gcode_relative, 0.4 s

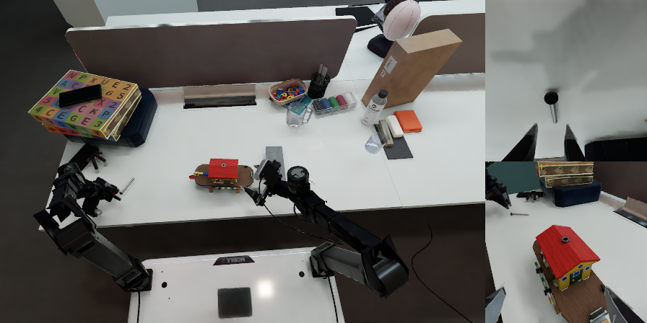R 279 -86 174, 53 80 -29, 83 -55 0, 87. L 329 434 50, 36 -21 -91, 52 85 1, 23. Camera -124 -36 981, 50 -3 -87, -7 -100 -1

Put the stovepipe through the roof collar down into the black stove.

T1 G91 G1 X0.0 Y0.0 Z0.0 A0.0 B0.0 C0.0 S87.8
T2 G91 G1 X2.9 Y-1.1 Z-8.3 A0.1 B-0.1 C0.1 S21.1
